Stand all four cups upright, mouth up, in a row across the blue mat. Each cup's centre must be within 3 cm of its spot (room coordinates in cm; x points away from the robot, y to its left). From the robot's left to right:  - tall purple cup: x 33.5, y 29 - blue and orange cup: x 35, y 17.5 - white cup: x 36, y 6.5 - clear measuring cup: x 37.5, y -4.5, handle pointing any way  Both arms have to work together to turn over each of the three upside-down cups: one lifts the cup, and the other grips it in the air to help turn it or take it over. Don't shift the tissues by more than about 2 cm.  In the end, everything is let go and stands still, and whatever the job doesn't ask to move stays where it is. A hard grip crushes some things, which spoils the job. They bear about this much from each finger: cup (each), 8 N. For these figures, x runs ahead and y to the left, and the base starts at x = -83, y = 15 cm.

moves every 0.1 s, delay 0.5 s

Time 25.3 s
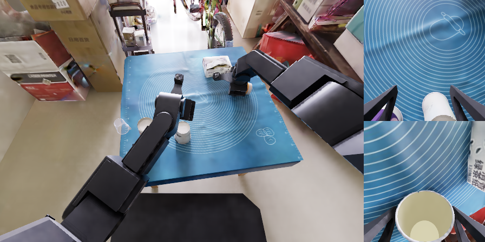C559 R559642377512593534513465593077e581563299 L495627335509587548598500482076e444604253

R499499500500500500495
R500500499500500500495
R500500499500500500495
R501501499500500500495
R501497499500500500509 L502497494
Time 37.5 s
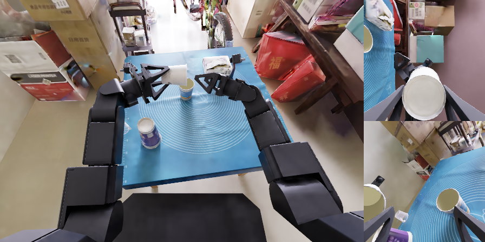C559 R517605355416513553545571553086e576602255 L489591344587501550501400500054e442607244

R492477484487501514500 L499502499
R486478487487500514500 L496501500
R480481494488500514500 L497501500
R480486498489501513500 L498500500
R485492499492501510500
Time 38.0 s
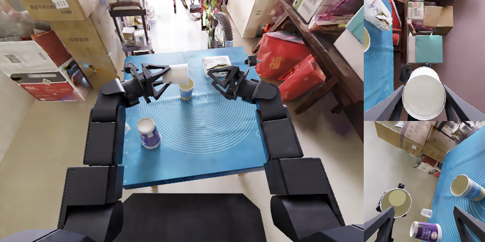C559 R522597347414509551528591530086e574605247 L490591344587500549500400500054e441607244

R490494500495501507500
R492496500496501505500e501499501
R491495500497500505500e504499502
R490497498498498502500
R495498500497500503500
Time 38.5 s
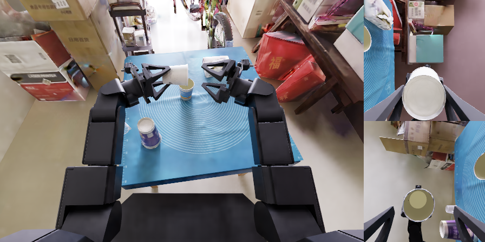C559 R514592344413504550510599509086e566607245 L490591344587500550500400500054e441607244

R496498500498500503500
R494496500e505498502
R492497500e506498503
R492500498
hold
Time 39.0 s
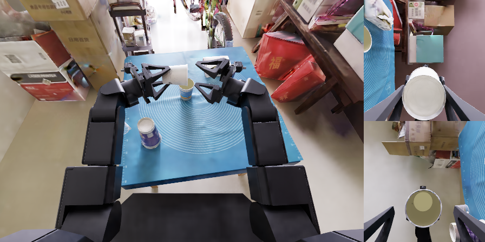C559 R509591345414502551503600501086e563607245 L490591344587500550501400500054e441607244

hold
hold
hold
R501498501
R501498501
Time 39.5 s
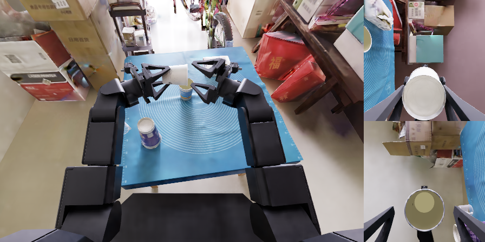C559 R506591344414500550501600501086e564607246 L490591344587500550501400500054e441607244

R501498501
R500498501
hold
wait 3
R497500500
R495500500499500501500
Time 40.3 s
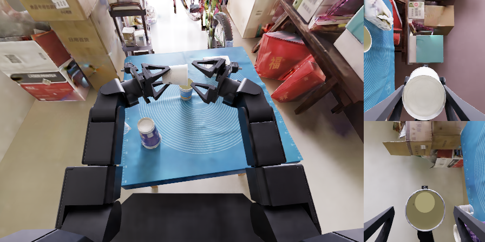C559 R506590344414500550501600501086e564607246 L490591344587500550500400500054e441607244

R488501500
R482501501e498499504
R476501500500499501495e497498506
R477501498500498500495
R486502499499500500495
R488500499499500500495
R492500499500499500495e500499503
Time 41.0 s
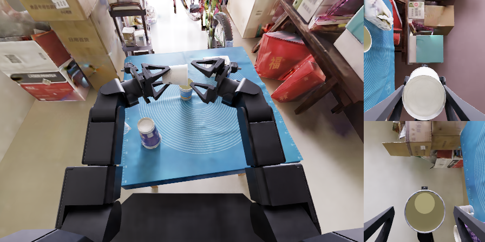C559 R504591345414500552500600500086e564607246 L490591344587500550500400500054e441607244

R495500500500500500495e503499502
R498501500500500500495
R501502500500500500495
R500502500499500500495
R500502500499500500495
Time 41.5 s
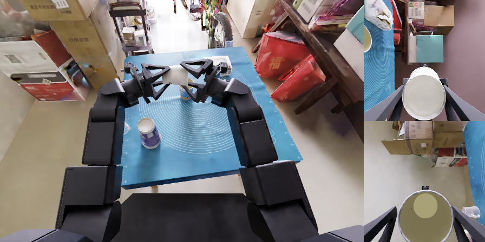C559 R497590345414499550499600501077e562607248 L490591344587500550500400500054e441607244

R500500500500500500495
R500500500500500500495
R500500500500500500495
R500500500500500500495
R500500500500500500495
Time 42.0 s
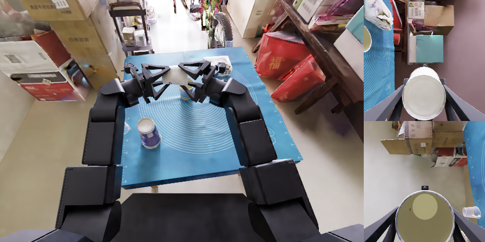C559 R496591345414500550500600500067e563606249 L490591344587500550500400499054e441607244

R500500500500500500509 L500500500499500500520
L500500500499500500520
L500499500500500500513
hold
hold
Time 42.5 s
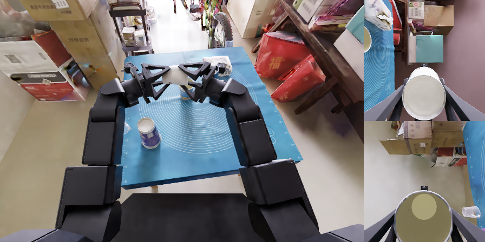C559 R496591345414500550500600500065e563606249 L490591344587500550500400499054e441607244

hold
hold
R502500500 L494499500
R505499500 L488499500
R513500500500500496500 L477501500502501503495
